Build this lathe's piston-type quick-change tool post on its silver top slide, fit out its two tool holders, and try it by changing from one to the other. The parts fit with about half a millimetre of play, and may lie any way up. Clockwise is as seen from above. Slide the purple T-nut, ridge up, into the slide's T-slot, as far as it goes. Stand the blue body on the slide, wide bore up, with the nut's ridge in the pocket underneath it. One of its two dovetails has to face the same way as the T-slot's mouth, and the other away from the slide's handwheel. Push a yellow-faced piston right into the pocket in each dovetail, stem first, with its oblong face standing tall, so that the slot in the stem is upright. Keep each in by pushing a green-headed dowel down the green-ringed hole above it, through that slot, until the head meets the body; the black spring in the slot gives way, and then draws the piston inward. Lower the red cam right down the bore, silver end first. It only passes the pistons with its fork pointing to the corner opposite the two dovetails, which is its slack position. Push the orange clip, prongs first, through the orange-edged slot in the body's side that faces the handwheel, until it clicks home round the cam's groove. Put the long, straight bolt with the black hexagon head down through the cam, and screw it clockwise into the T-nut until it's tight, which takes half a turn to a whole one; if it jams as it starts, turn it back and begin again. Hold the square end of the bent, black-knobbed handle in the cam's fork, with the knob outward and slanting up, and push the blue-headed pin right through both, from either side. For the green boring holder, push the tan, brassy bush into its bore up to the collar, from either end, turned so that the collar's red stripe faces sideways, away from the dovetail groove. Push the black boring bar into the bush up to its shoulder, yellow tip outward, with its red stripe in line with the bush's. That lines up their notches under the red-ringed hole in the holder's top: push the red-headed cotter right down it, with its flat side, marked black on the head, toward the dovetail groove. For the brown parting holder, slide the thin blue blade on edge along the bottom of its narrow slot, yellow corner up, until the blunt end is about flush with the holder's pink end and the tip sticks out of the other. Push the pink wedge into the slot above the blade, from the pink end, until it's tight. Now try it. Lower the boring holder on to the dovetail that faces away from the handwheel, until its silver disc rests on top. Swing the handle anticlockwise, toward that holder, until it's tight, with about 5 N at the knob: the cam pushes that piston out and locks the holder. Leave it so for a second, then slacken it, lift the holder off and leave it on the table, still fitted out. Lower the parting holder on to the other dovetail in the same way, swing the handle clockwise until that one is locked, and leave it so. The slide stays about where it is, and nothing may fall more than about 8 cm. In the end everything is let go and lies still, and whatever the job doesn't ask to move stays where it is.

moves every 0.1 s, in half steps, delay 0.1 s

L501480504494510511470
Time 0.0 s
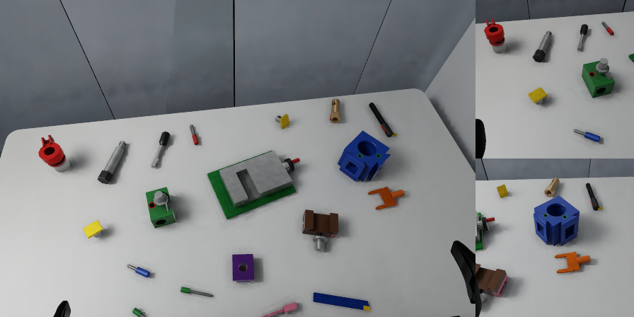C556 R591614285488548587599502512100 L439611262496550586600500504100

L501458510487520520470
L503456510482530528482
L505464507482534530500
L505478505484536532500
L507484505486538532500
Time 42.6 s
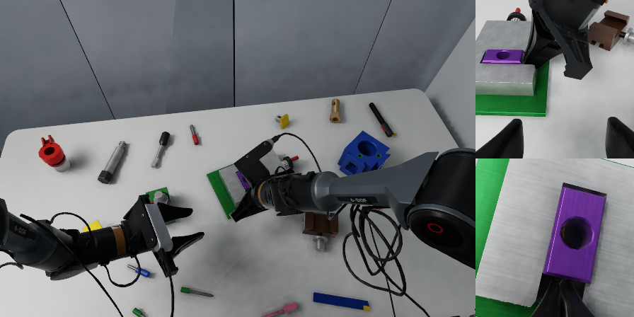C556 R512675335479587544578488561000 L482656308581541541546498411053

R497498510
R495496509502498502500
R492492511
R492490511
R494492511
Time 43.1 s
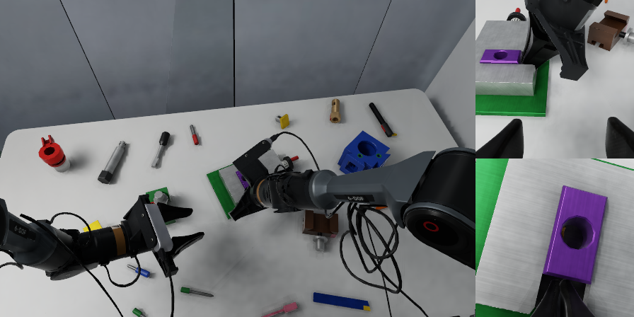C556 R512676336480588544578487561000 L482656308581541541546498411053

R494492511
R494492511
R494490511
R494492511
R495492509
R497492510
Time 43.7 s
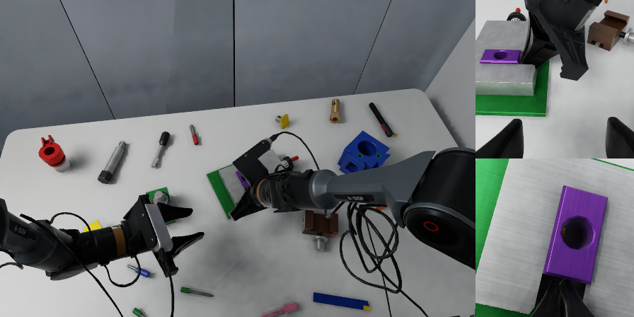C556 R512676336480588544578487562000 L482656308581541541546498411053

R497492510
R497492510
R497492510
R497492510
R497492510
R500494500
R503494492
R506494487
R506494487
R505496480
R505498474
R508500469
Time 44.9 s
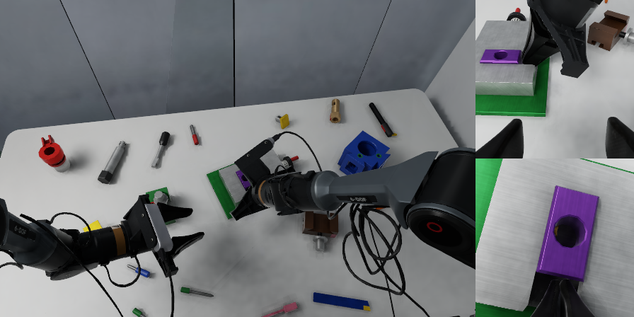C556 R513675336480587546579486560000 L482656308581541541546498411052

R506502467
R506502469
R501502474
R499500476
R497500477
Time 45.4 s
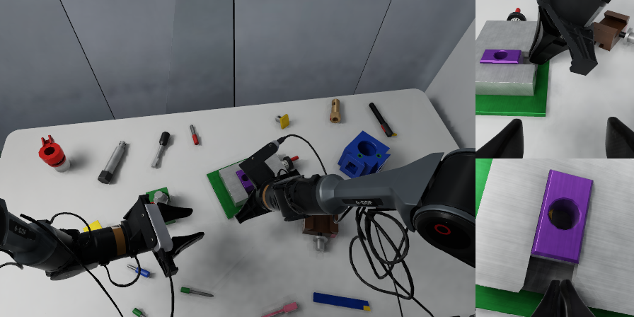C556 R515675334480586546579487560000 L482656308581541541546498411052

R497500477
R497502479
R497502479
R498500482
R497500490
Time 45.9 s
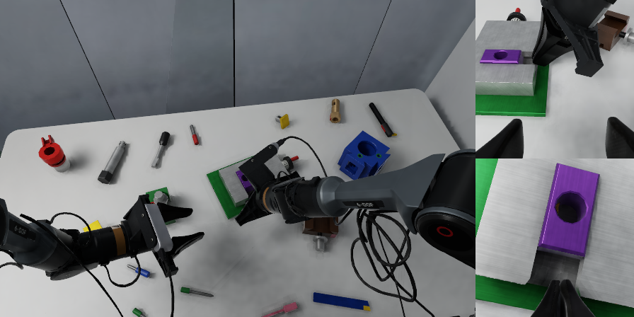C556 R514675333480587545579487561000 L482656308581541541546498411052

R499500496
hold
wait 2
R527486506501504494500
R553472511504508488500
R569464515506510487500
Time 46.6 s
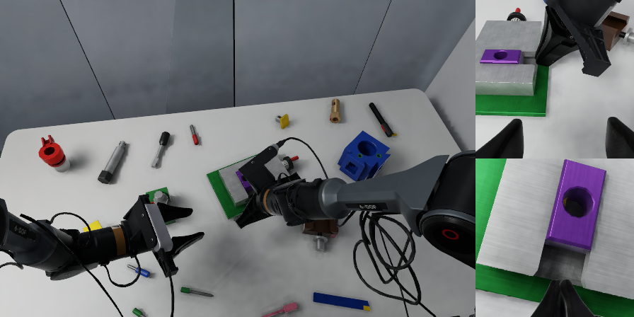C556 R515674331479587545578487562000 L482656308581541541546498411052

R579464531504514482500
R583466543504516482500
R582464549503516480500
R560474538502512486500
R558472536500512486540
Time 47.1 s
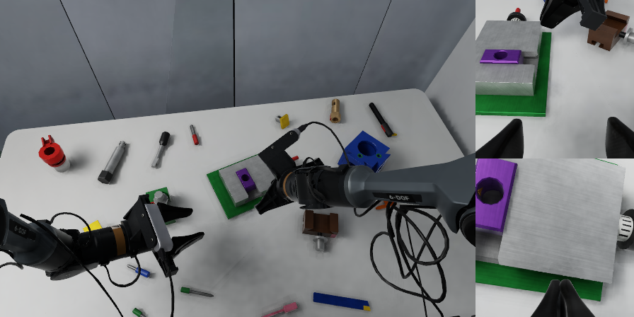C556 R528667337490587549580478556000 L482656308581541541546498411052

R563470539498512488540
R577464544498512484540
R560474534498510488540
R563474528494508487540
R569474527489508489539
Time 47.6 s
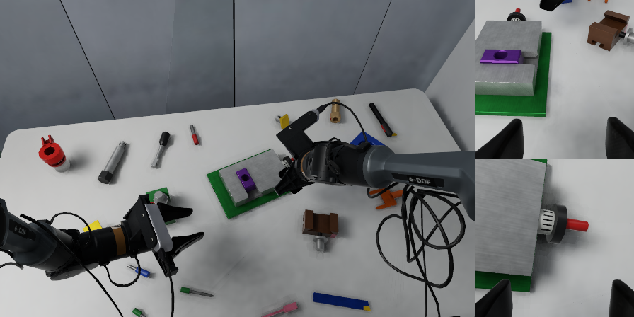C556 R539661344500587549581471552069 L482656308581541541546498411052

R581468531488508486523
R562476522489508490509
R562478516487506492500
R571476513482504496500
R583472515478502495500
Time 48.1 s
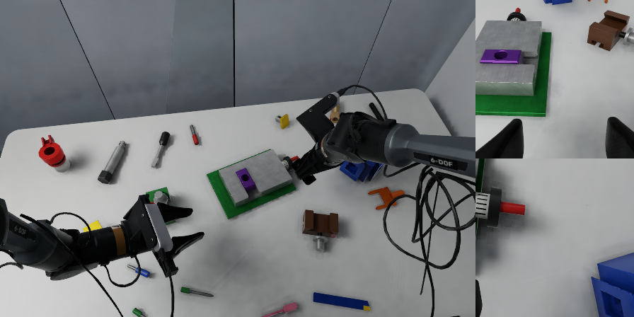C556 R552657349507590542581470551099 L482656308581541541546498411052

R563478510482500496500
R561478508480496501500
R568478507477492509500
R572474507474488513500
R571476509477484519500
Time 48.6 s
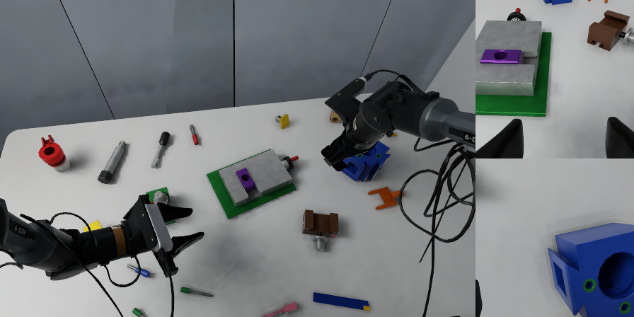C556 R567652351506595530580477556099 L482656308581541541546498411052

R561482508481480522500
R551486509485480522500
R533500512491484519500
R519514513494488515500
R511526511496490512500
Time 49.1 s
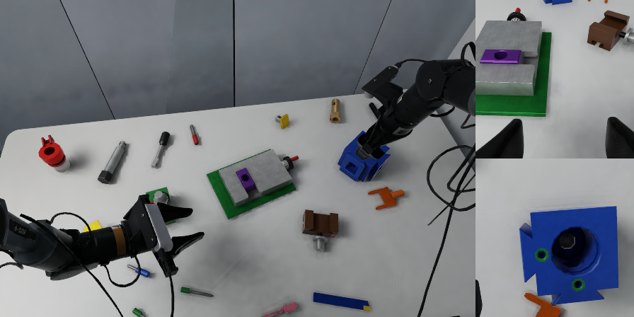C556 R579649354492598520575492566099 L482656308581541541546498411052

R507526511496492512500
R506522513499496510500
R506520515499498510500
R506518515501498508500
R506518517501496508500
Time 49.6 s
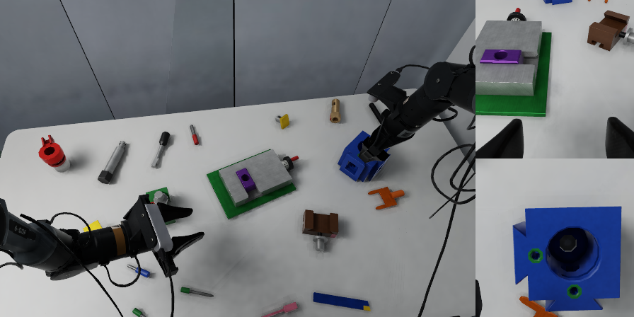C556 R581653354486597517572498569099 L482656308581541541546498411052

R504514515501498508500
R502510512501498506500
R501506510
R499504510
R499504510
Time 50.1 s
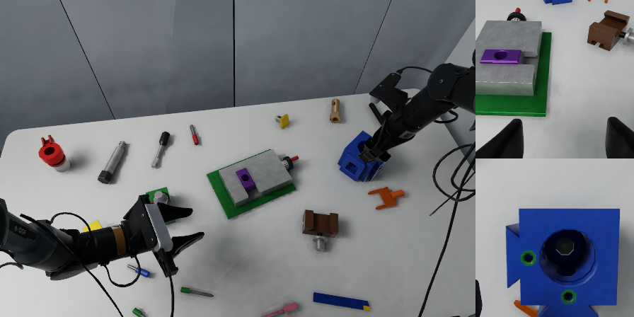C556 R581655355483597517571499571099 L482656308581541541546498411052

R499504508
R499502506
R499500504
hold
hold
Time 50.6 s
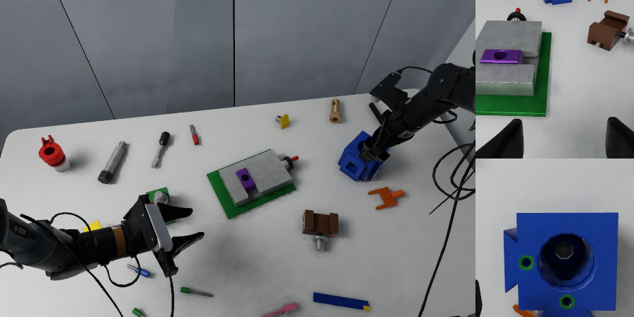C556 R581655356482597518571500571099 L482656308581541541546498411052

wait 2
R496520503
R491538507
R489546507
R488544500
R488536496
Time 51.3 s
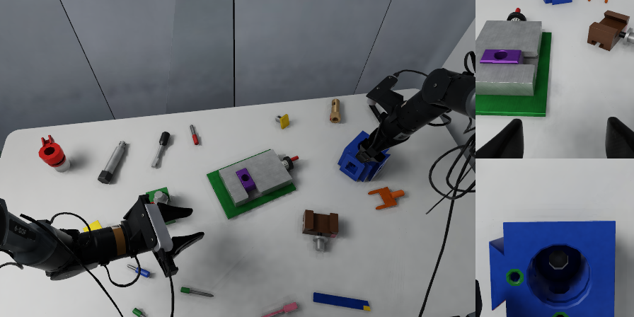C556 R581660358482597519572500570099 L482656308581541541546498411052

R488530496
R488526496
R491522495
R491522495
R491522495
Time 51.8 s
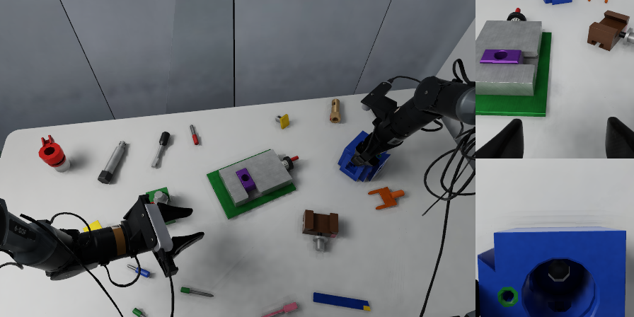C556 R580665359482597519572500570099 L482656308581541541546498411052

R491518495
R493516493
R493514493
R493510491
R493508491
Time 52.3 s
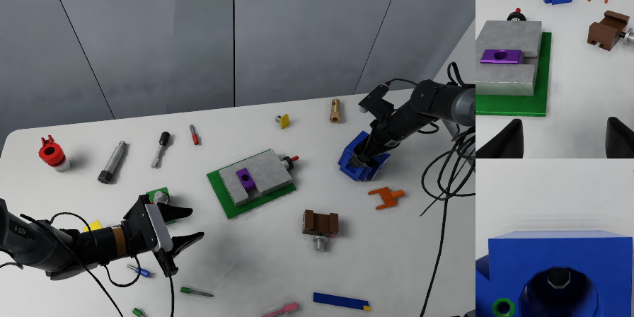C556 R580667360482597519572500570099 L482656308581541541546498411052

R493506491496498499460
R493506491496498499460
R495506491496498499460
R497506492496498499460
R497506492496498499460
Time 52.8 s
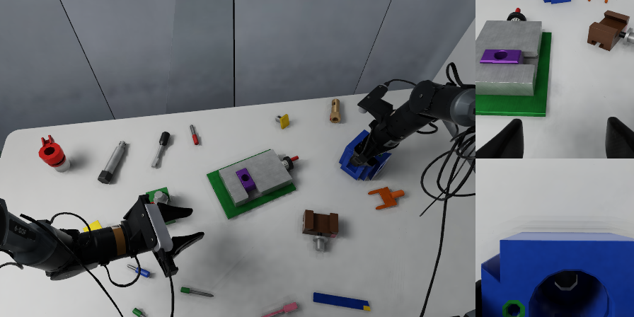C556 R579667360482596519572500570087 L482656308581541541546498411052

R497506492
R497506492
R497504494
R497504494
R497504496
R497504496
R497504496
R497504496
R499504496
R498502498
R499502496
R499502496
R501502496
R501502496
R501502496
R500492498
R500480500502500500490
R500460500
R502440500
R504442503
R506446513508504501490
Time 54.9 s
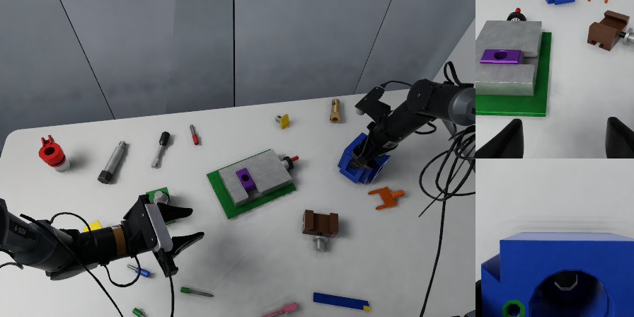C556 R578667356482597514570503572087 L482656308581541541546498411052

R510450528514504502490
R512450534516504500490
R511450536518504500490
R511450538518506500490
R510458534516506500490
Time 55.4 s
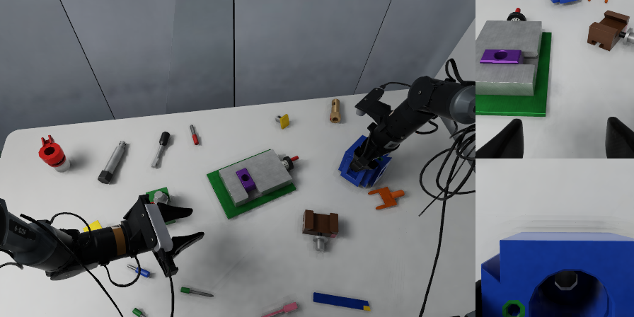C556 R577665355482598511569505572087 L482656308581541541546498411052

R507472523512504502490
R506486513506502501490
R505496507
R503500506
R499500504
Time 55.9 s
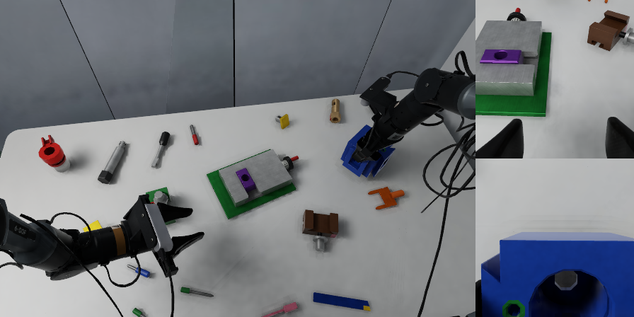C556 R578660358482597516571501571087 L482656308581541541546498411052

hold
hold
hold
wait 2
R473488503500502500490
R447474503498506500490
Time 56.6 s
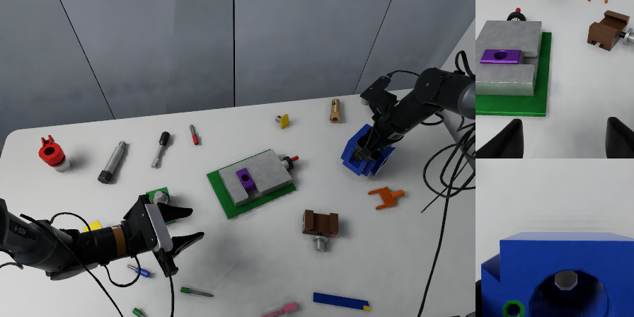C556 R578660359482597517571501571087 L482656308581541541546498411052

R427462504496510499490
R412470496494510501490
R411482490492510499490
R411492486492512499490
R412500482490512497490
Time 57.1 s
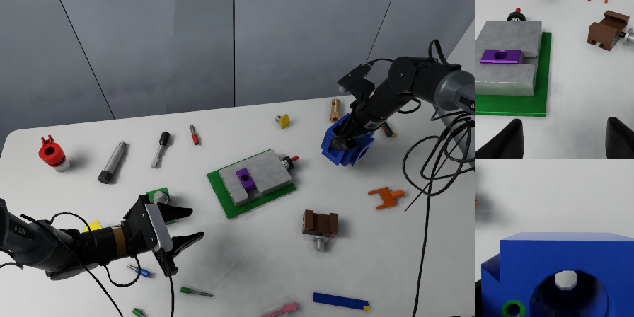C556 R563654361482596520575500566087 L482656308581541541546498411052

R412502480492512497490
R414504481492512497490
R414502479494512497490
R414502477494512497490
R415502475496512497490
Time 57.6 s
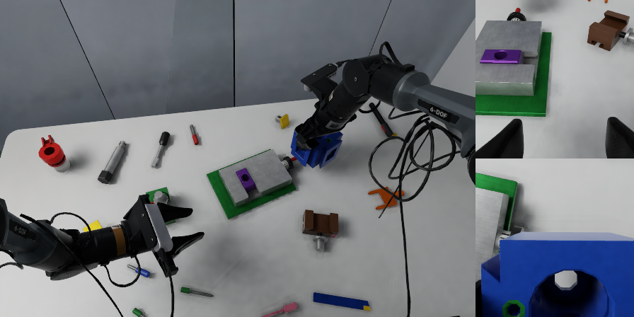C556 R545652359484597519580501560087 L482656308581541541546498411052

R417502471496512497490
R419502469496514497490
R420502467498514498490
R420504463498514498490
R420506461500512498490
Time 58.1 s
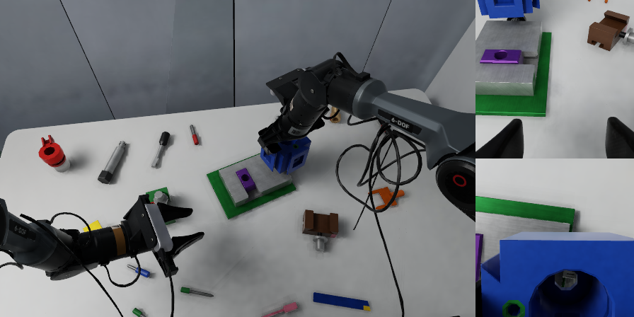C556 R527651355485597521584501554087 L482656308581541541546498411052

R428506462500512498490
R451506471501510496490
R463510475501508496490
R469514478501508496490
R472518480501508496490
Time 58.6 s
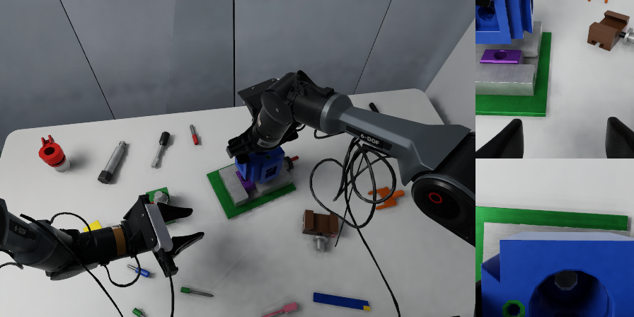C556 R513652349486596523588501548087 L482656308581541541546498411052

R472516482500506498490
R476512485
R481510489
R483508494502504498490
R485508494
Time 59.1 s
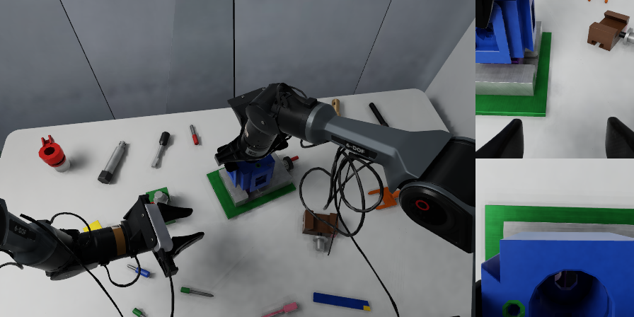C556 R508654345487596523589501545087 L482656308581541541546498411052

R485508494
R487506494
R492506497
R496508497
R500506500
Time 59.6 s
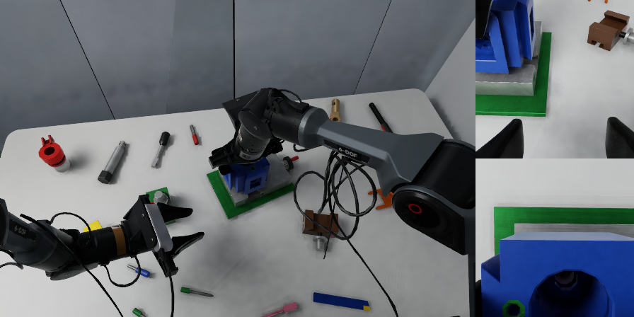C556 R506655344487596524590501544087 L482656308581541541546498411052

R500506500
R500506500
R500506500
R500506500
R500504498
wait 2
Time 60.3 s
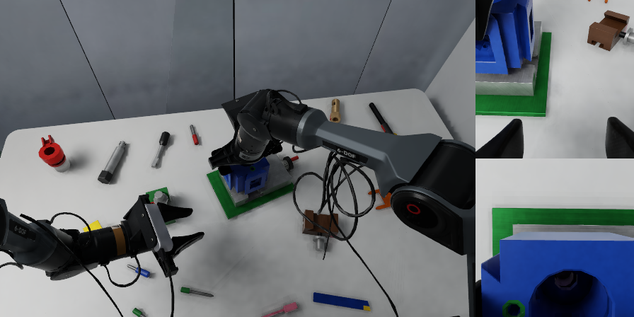C556 R506655345488596525590500544087 L482656308581541541546498411052

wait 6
R500502500
R500504500
R500506498
R500506498
R500504498
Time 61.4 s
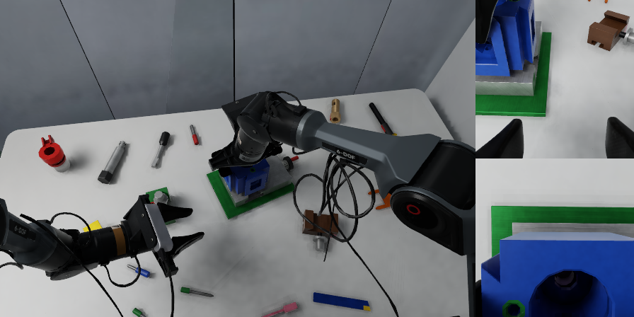C556 R506656344489596524590499544087 L482656308581541541546498411052

hold
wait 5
R500502500
R500506500
R500510500
R500510500
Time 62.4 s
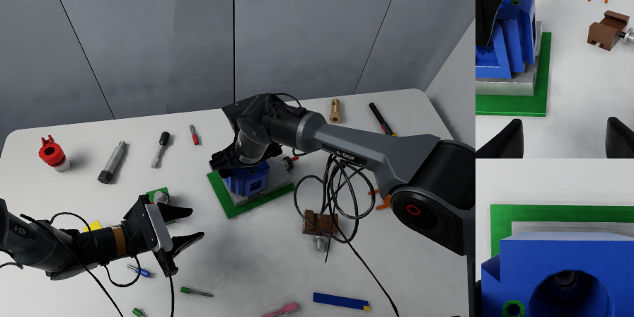C556 R506657344488596525590500544087 L482656308581541541546498411052

R500512500
R500514500
R500512498
R500510498
R500510498
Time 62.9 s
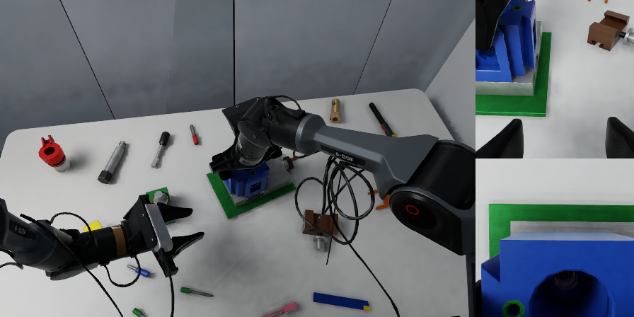C556 R506659344488596525590500544087 L482656308581541541546498411052

R502510498498502498490
R502508498
R502508498
R502508498
R502508498
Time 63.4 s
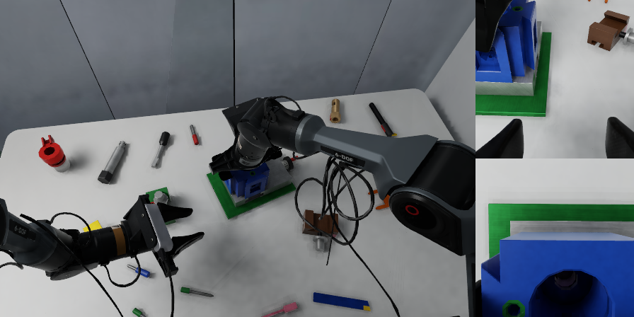C556 R506659344489596525590500543087 L482656308581541541546498411052

R502508498
R502508498
R502508498
R502508498
R500508498
R500508498
R500506498
R500506498
R502506498
R502506498
R500506500
R500506500
R500504500
R500504500
R500504498
R500504498
R500504500
hold
R502506498498500500514
R502506498498500500512
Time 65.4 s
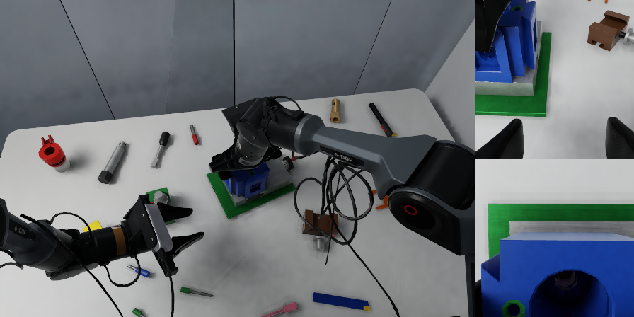C556 R506659344489596525590499543087 L482656308581541541546498411052

R504496497498500500510
R505474495
R507446491
R510426485
R508432485
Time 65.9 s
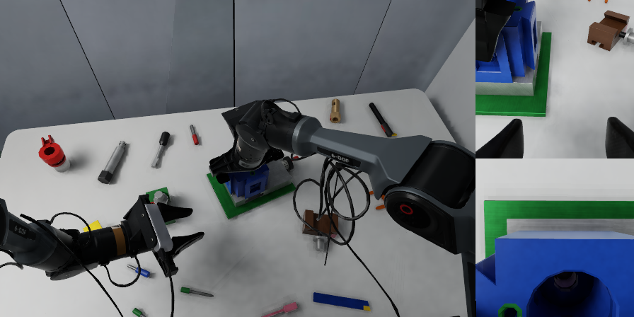C556 R507660343490597524590499543098 L482656308581541541546498411052

R504448488
R501466492
R501472494
R501472496
R501472494
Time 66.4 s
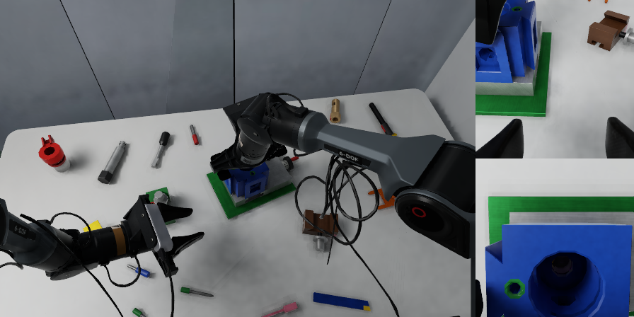C556 R507655342490597524590498543098 L482656308581541541546498411052

R501476496
R500484498
R500494500
hold
hold
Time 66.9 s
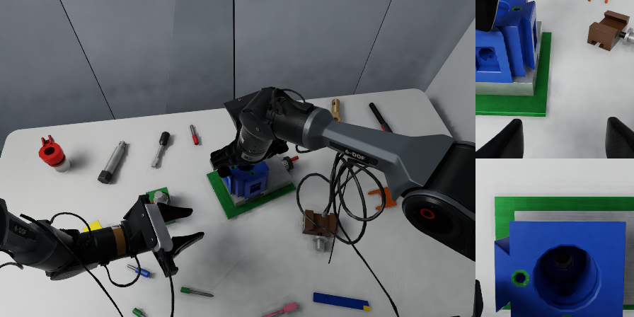C556 R507652342489597524590499543098 L482656308581541541546498411052

hold
R512500528502494502460
R525498554501490504460
R533498571501486504468
R540496582503486506488
R542500582505484507500
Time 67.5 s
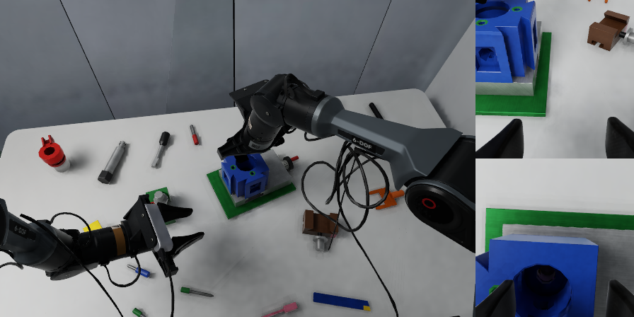C556 R511650349486596524588501548054 L482656308581541541546498411052

R539502574503486506500
R539510574505486507500
R540520576507486507500
R539526570507486505500
R541538570509488505500
